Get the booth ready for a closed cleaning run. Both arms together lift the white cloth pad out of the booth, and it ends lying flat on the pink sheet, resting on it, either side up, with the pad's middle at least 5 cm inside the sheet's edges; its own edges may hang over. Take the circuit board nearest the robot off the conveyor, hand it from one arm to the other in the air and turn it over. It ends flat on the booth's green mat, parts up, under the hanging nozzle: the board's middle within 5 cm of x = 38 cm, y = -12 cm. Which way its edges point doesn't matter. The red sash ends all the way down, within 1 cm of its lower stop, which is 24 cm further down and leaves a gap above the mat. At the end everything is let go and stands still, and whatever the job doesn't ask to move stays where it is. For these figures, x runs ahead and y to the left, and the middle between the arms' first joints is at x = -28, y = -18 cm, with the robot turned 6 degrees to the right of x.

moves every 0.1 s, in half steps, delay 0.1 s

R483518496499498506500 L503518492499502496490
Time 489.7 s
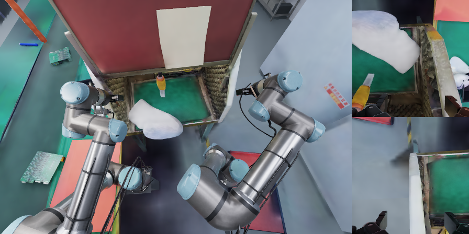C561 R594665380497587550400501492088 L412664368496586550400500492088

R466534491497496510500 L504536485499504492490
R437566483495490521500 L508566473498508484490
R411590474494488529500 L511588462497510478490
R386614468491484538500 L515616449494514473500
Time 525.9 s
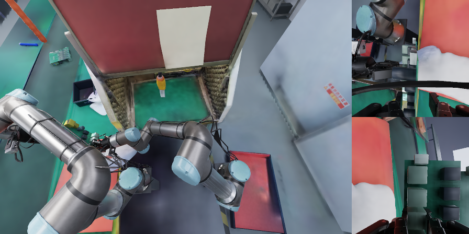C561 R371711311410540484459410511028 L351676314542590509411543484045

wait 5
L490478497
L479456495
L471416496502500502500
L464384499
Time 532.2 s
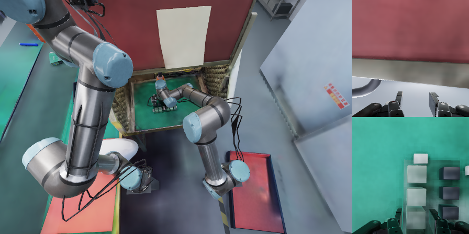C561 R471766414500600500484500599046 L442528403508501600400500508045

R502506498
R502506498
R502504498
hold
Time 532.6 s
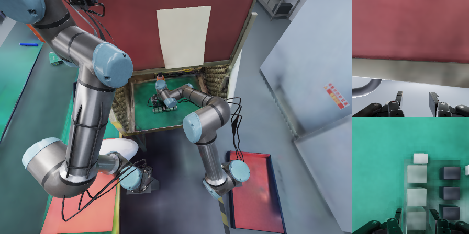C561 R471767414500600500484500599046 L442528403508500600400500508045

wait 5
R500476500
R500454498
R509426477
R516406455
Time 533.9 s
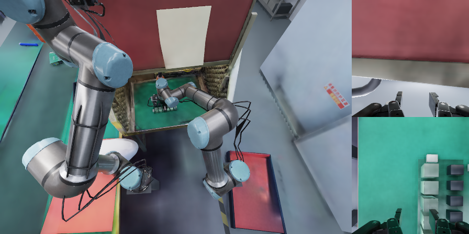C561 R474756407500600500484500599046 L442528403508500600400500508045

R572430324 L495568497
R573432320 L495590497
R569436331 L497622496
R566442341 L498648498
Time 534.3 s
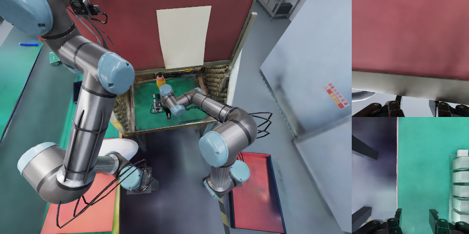C561 R484745384500600500484500599046 L441534402508500600400500508045

R556452367 L500670498
R545460391 L500684500
R532474425 L500692500
R519484453 L500696500
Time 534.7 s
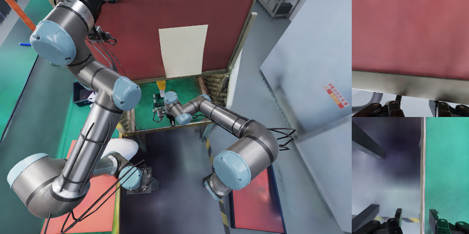C561 R491739368500600500484500599046 L441553402508500600400500508045

R510490474 L500690498
R504494487 L500684498
R501496494 L500658498
L500632498
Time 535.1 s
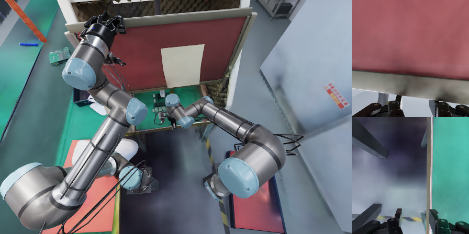C561 R492738363500600500484500599046 L441575402508500600400500508045

L500604500
L500584500
L500558500
L500538500
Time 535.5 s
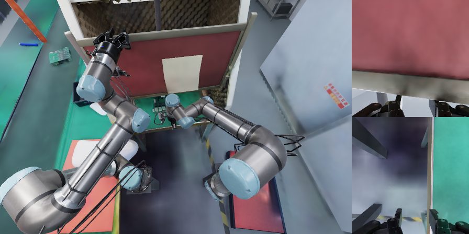C561 R493737363500600500484500599046 L441589402508500600400500508045

L500524500
L500514500
L500508500
hold
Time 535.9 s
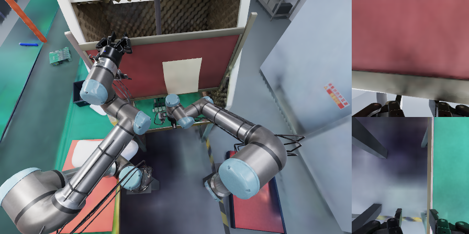C561 R492738363500600500484500599046 L441593402508500600400500508045

hold
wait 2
L502480500
L502462498
L503444475
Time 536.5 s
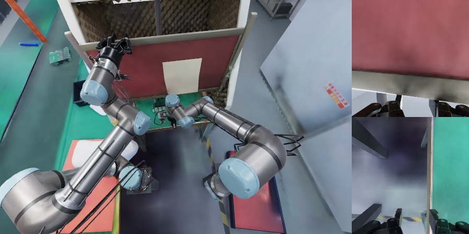C561 R492738363500600500484500599046 L441593402508500600400500508045

L503428451
L502430427
L499434409
L500446413
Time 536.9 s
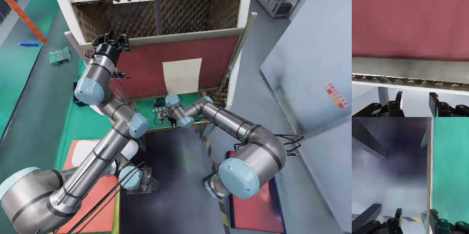C561 R492738363500600500484500599046 L441586397508501600400499508045

L497458424
L499470448
L497478466
L497484482
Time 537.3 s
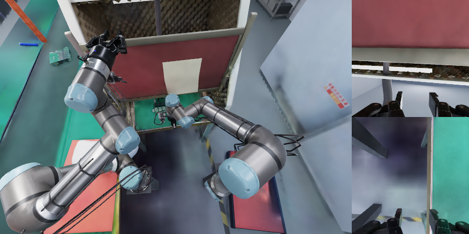C561 R492738363500600500484500599046 L441582388508501600400499508045

L499488490
L499490494
L499492496
L500492498
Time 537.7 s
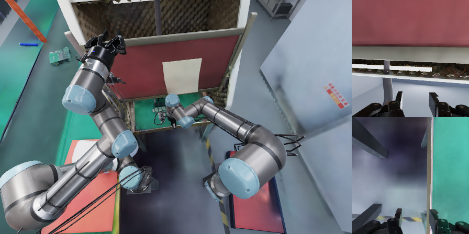C561 R492738363500600500484500599046 L441581387508501600400499508045

L500494498
hold
hold
hold
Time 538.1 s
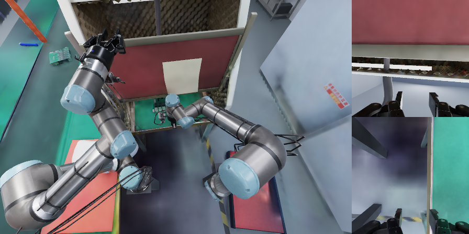C561 R492738363500600500484500599046 L441580386508500600400500508045

hold
hold
hold
hold
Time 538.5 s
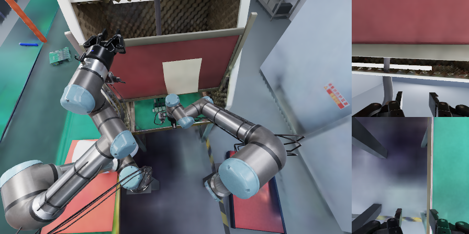C561 R492738363500600500484500599046 L441580386508500600400500508045

hold
hold
hold
hold
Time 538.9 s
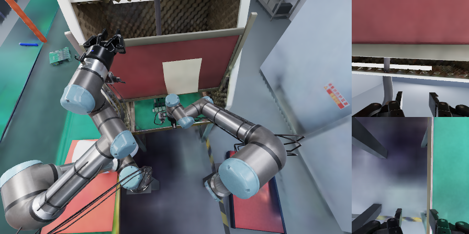C561 R492738363500600500484500599046 L441580386508500600400500508045

hold
hold
hold
hold
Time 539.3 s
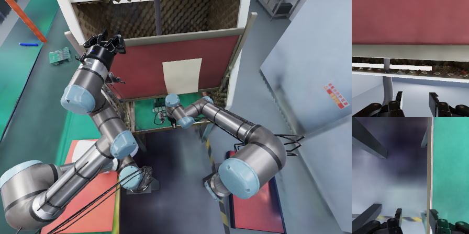C561 R492738363500600500484500599046 L441580386508500600400500508045

done
